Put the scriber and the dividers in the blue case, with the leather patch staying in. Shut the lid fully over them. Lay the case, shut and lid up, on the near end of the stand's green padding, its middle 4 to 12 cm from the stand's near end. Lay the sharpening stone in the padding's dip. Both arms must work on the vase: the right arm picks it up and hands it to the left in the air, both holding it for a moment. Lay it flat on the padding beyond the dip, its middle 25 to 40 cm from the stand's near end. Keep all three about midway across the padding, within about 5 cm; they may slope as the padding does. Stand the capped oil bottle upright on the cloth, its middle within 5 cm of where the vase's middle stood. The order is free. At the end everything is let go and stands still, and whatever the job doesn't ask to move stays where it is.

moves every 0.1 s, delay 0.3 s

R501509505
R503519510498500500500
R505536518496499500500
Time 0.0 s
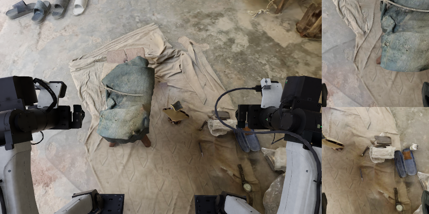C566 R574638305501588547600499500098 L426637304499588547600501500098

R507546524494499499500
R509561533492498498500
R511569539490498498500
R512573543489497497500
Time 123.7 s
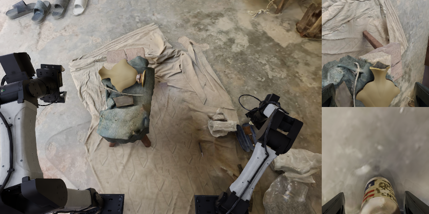C566 R634754341515598512552502415062 L411646341499576565506435576082

R503497498498501498462
R504496500499501497462
R504496500499501497481
R504496500499501497493
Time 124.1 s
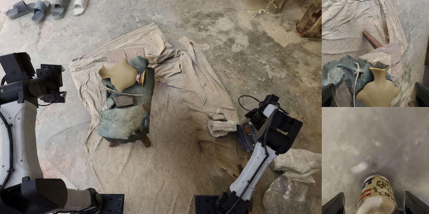C566 R633755340514599510552501415052 L411646341499576565506435576082

R504496500499501497493
R504496500499500497494
R504496500499500497504
R504496500499500497490
R504496500499500497490
R504496500499500497504
R504496500499500497500
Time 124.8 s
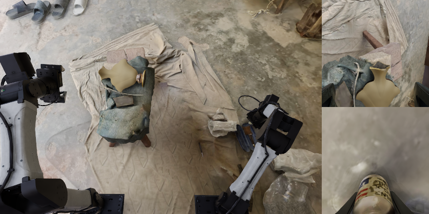C566 R633755339514599510551501414031 L411646341499576565506435576082

R504497500
R503497501
R502497502
R502497502
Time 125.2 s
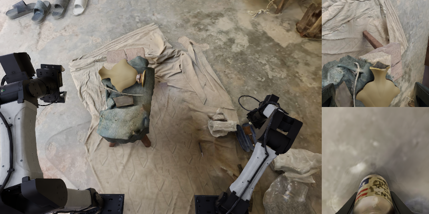C566 R633755339515598509551500414031 L411646341499576565506435576082

R502497502
R501497502
R501497502
R501497502
R501497502
R501497502
R501497502
R500479501
R499462499
R498447502500498500500
R498433507502497499500
R492435515504493498500
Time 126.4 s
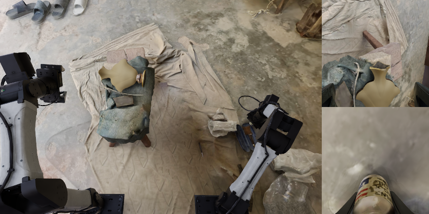C566 R634755338516598508551499414031 L411646341499576565506435576082

R483444519504490498500
R467455528506483497500
R454463534508479496500
R436467533507472497500
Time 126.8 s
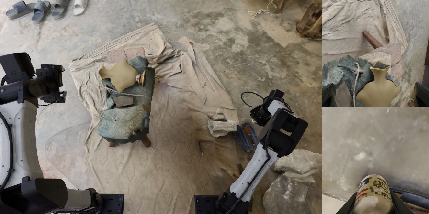C566 R632742339516598508553498415031 L411646341499576565506435576082

R426466534507467498500
R420466531507462498500
R417467528508459499500
R417470521507457500500
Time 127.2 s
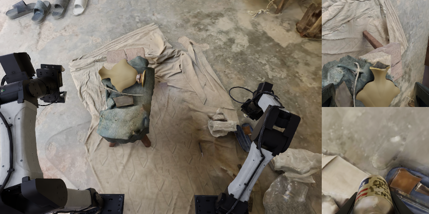C566 R616735346515598512571498429031 L411646341499576565506435576082

R417473517506456500500
R416475513506456501500
R413476510506456501500
R411478504505458502500
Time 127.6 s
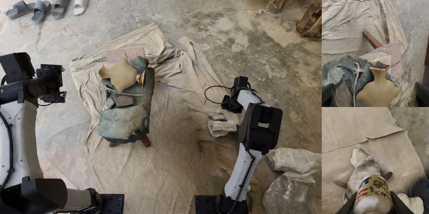C566 R589731351509598517593498464031 L411646341499576565506435576082

R410479500505461502500
R410486501505467503500
R409493504506472504500
R418499503506485503500
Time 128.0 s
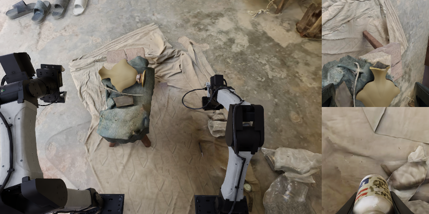C566 R561729352501598519600497508031 L411646341499576565506435576082

R426504504507495502500
R443516503505501502500
R458524502503503502500
R481532499501503501500
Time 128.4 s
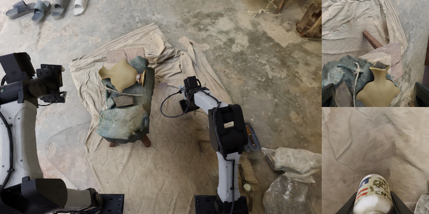C566 R533728350495598521593497536031 L411646341499576565506435576082

R496535497500503500500
R503533500501503501500
R503533500
R501529504502502502500
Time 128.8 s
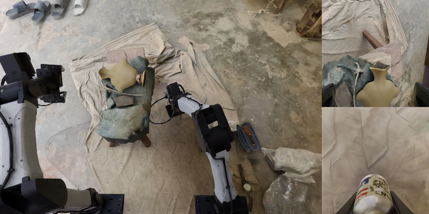C566 R519737348495598521593496538031 L411646341499576565506435576082

R499525508503502502500
R498516510503502502500
R498509511503502502500
R497504513504501503500
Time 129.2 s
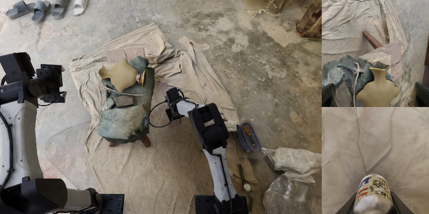C566 R520747347496598520593496537031 L411646341499576565506435576082

R496501515505501503500
R497503512504501503500
R498506509502501502500
R501508499498501502500
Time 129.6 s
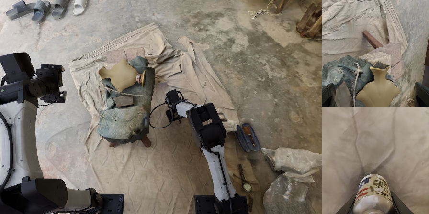C566 R519751347496598521593496536031 L411646341499576565506435576082

R502509491494501503500
R502506491495501503500
R502505493496501503500
R501504496497501503500
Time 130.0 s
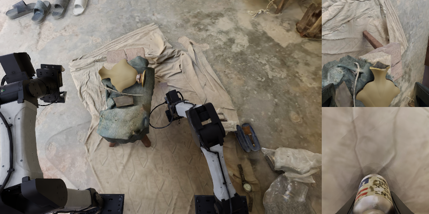C566 R519752348496598521593496536031 L411646341499576565506435576082

R501504496497501503500
R501504497497501503500
R501504497498501502500
R501504498498501502500
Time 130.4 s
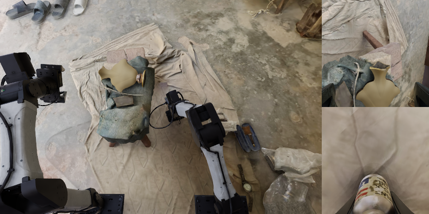C566 R519753347496598520593496537031 L411646341499576565506435576082

R501503498498501503500
R501503498498501503500
R501503498498501503500
R501503498498501502500
R501503498498501502500
R501503498
R500503499
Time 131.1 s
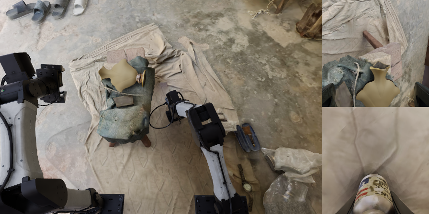C566 R520753346496598519593497536031 L411646341499576565506435576082

R500503499
R500502499
hold
hold
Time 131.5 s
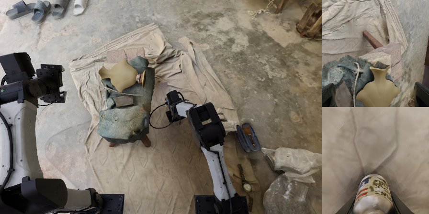C566 R520753346496598518593498536031 L411646341499576565506435576082

hold
R499500501500501502526
R499500501500501502526
R499500501500501501516
hold
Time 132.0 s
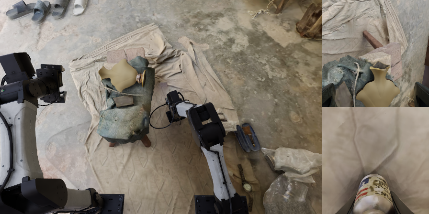C566 R520754346495598517593498536035 L411646341499576565506435576082

hold
hold
R500490499
R501480497
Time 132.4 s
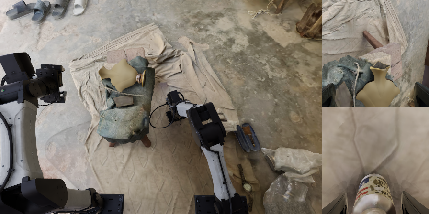C566 R520754346495598517594499535056 L411646341499576565506435576082

R503462493
R503444491
R502431495503500501500
R501429499505500502500
R508445491503501502500
R516463480
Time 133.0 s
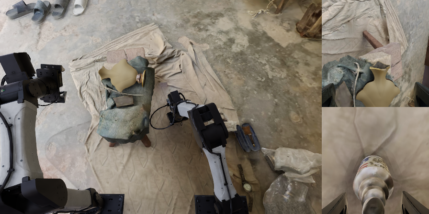C566 R521748342496599514594499535056 L411646341499576565506435576082

R527481467499503500500
R533490462501504500500
R539493455504505501492
R541493457508506502492
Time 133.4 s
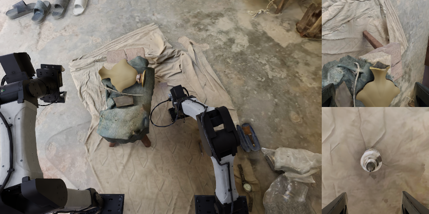C566 R524733339494598517594500534056 L411646341499576565506435576082

R542493457511507503492
R541495459512507503500
R537499462513506503500
R534502466512504502500
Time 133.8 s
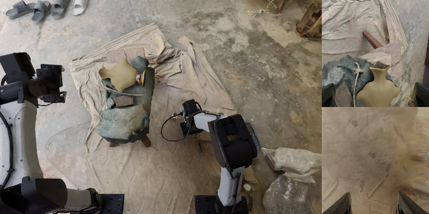C566 R538735318497599512596500527048 L411646341499576565506435576082

R527508478512501502500
R521512488511498501500
R510514503511496501500
R504517509509496501500
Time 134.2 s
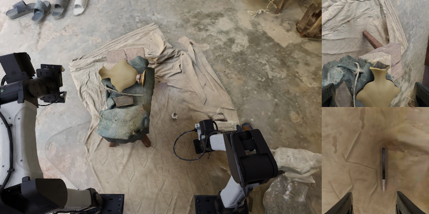C566 R553739298498599514599500516045 L411646341499576565506435576082

R500511510507496501500
R499503509506497501500
R499497508506497500500
R499497504504498500500
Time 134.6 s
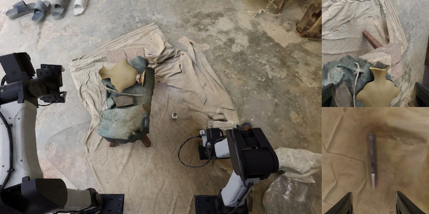C566 R557745295497598519599500516045 L411646341499576565506435576082

R499498501503498500500
hold
R499499499
R499499499
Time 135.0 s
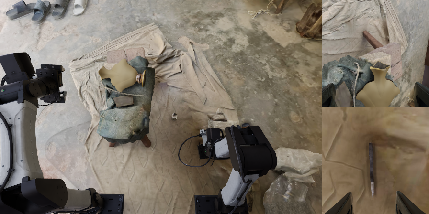C566 R557745297497597522599500517045 L411646341499576565506435576082

R499499499
R499499498
R499499498
R499499498
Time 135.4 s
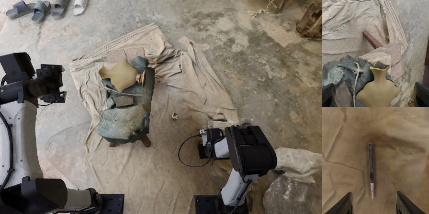C566 R557745298496597523599500517045 L411646341499576565506435576082

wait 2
R497505509503498499500
R495511520506498499500
R496519521505499498500
R497521521505499497500
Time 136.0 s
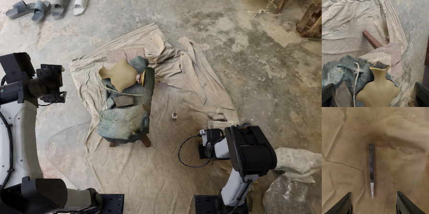C566 R557745297496597524599499517045 L411646341499576565506435576082

R497518517504500497500
R498516513504500498500
R499511511503501498500
R500508510503501498500
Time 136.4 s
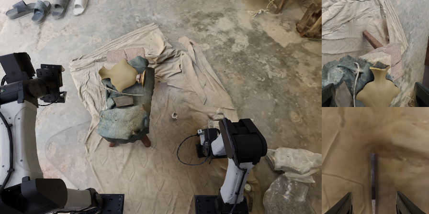C566 R556753300496597524598499519045 L411646341499576565506435576082

R500506509503501498500
R500506507
R500505499500500500500
R500500500
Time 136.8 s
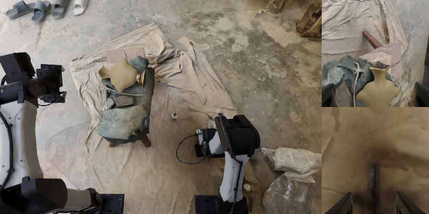C566 R555757302497597524598498518045 L411646341499576565506435576082

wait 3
R500501498
R501503495499500501500
R501504493
R500504493
R499504493
R499504493
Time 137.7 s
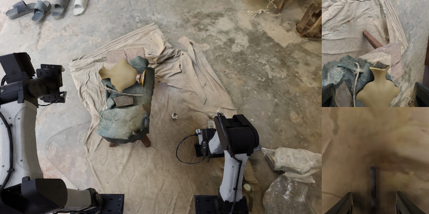C566 R555758302497597525598498518045 L411646341499576565506435576082

R499504493
R499504493
R499504493
R500504493
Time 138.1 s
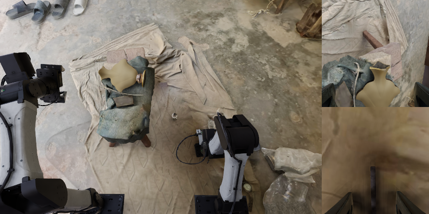C566 R555758302497596526598498518045 L411646341499576565506435576082

R500504493497500501500
R500504493497500500500
R499504494497500500500
R500504493497500500500
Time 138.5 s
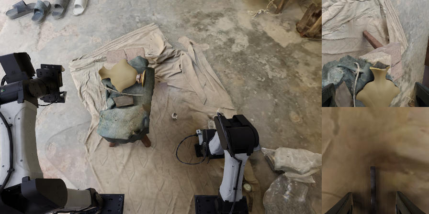C566 R555758302496596527598499518045 L411646341499576565506435576082

R501504494497500500500
R501504494497500500500
R500504494497500500500
R500504494497500500460
R500504494497500500460
R501504493497500499477
R501502493497500499500
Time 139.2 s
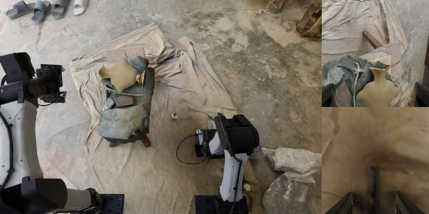C566 R555758302496596527598499518034 L411646341499576565506435576082

R502503492496500499500
R502503492496501499500
R502503493497501499497
R502502494497500499497
R502502494497501499497
R502502493497500499497
R502502494497500499497
R502502494497500499497
R501502493497500499497
R501502494497500499497
R502502494497501499497
R502502494497501499497
R502502494497501499497
R502502494497500499497
R502502494497501499497
R502491494497500499497
R502480494497500499497
R502460494497500499497
R502441500
R508428505
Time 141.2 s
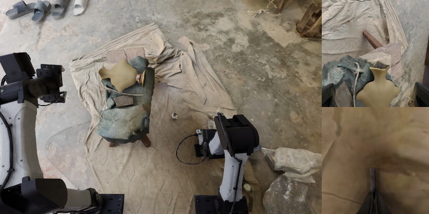C566 R555757301495597525598500519004 L411646341499576565506435576082

R516426500
R531438492496500499497
R541448491494499499497
R555462495493497499497
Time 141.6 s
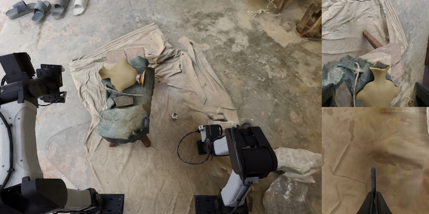C566 R556739303495596528598499518004 L411646341499576565506435576082

R564470499494495500497
R571480506497493500497
R574488510498492501497
R572501514498490501497
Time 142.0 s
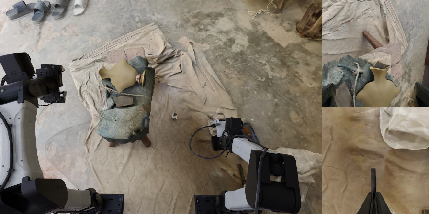C566 R572724304498597526599499513004 L411646341499576565506435576082

R571507517499490501497
R568515521501490501497
R566521523502491500497
R551529520502493500497
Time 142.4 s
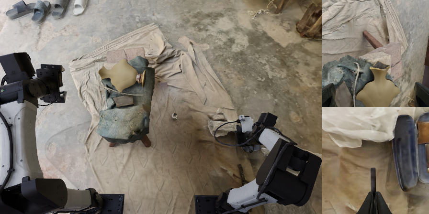C566 R599723307497597523599500512004 L411646341499576565506435576082

R538533517501494500497
R520529512502495500497
R512523511503495500497
R507509510504497499497
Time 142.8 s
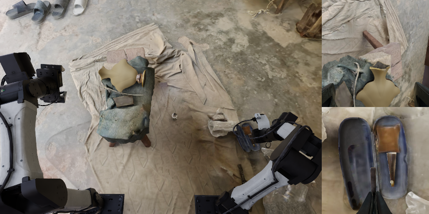C566 R621733313496597522599500515004 L411646341499576565506435576082

R507498511504498499497
R507492511504499498497
R507491510504499499497
R505492508503499499497
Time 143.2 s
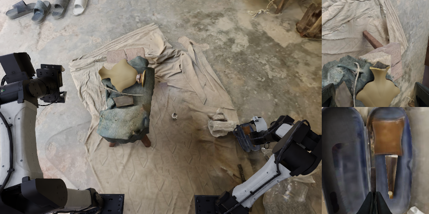C566 R623743313493598520598503519004 L411646341499576565506435576082

R504492507503499499497
R504493506503499499497
R504493506
R503493506
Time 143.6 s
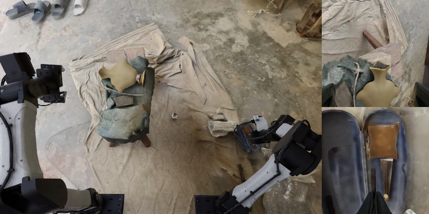C566 R624743314495598521598501519004 L411646341499576565506435576082

R503493505
R503493505
R503493505
R503493505
R503493505
R503493505
R503494504
R503494504
R503495503
R503495503
R503495503
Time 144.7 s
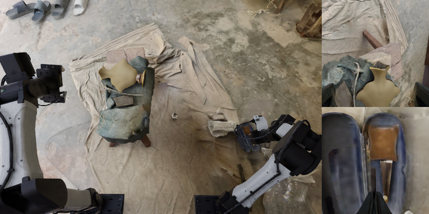C566 R624743315494597522598501520004 L411646341499576565506435576082

R503495502
R502495502
R502496502
R502496502
R502496502
R502496502
R502496502
R502496502
R502496502
R502496502
R502496501
R501496501
R501497501
R501497501
R501496501
R501497501
R501497501
R501497501
R501497501
R501497501
R500507500
R499518499501499500497
R498525499
R497532498500498501497
R495538496
R495539497499499502497
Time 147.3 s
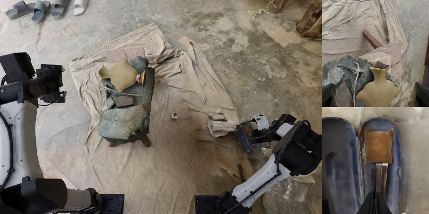C566 R625742317496597525598499520004 L411646341499576565506435576082

R496533498
R497527498
R497524497499499502497
R495523496498499502497
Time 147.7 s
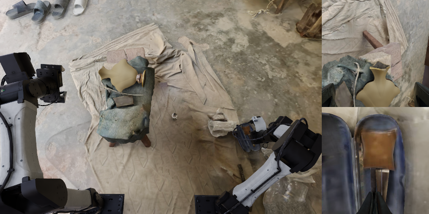C566 R625749317496597526598499521004 L411646341499576565506435576082

R494523494497499503497
R493523492497500503497
R492520490496500503497
R492517489495501503497
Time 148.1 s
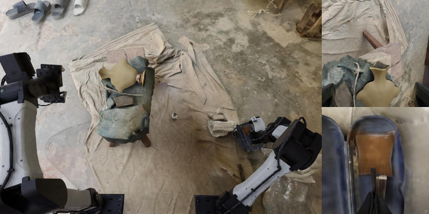C566 R626752318497596527598497522004 L411646341499576565506435576082

R492516489495501503497
R492516489495501503497
R492516489496501502497
R493516490496501502497
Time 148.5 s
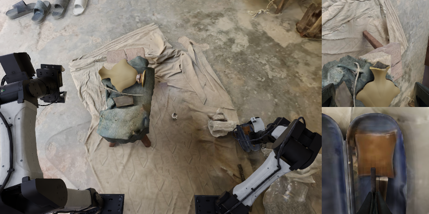C566 R626753318496596527598498522004 L411646341499576565506435576082

R493514490496501502497
R493514490496501502497
R493513490496501502497
R493513490496501502497
R493514490496501502497
R493513490496501502497
R493513490496501502497
R493513490496501502497
R493513490496501502497
R493514490496501502497
R494512491496501502497
R495508493497501501497
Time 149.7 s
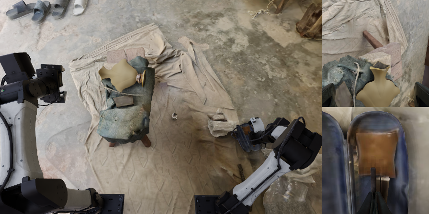C566 R626754318496596527598498522004 L411646341499576565506435576082

R497505495
R498504496
R497504496
R497504495
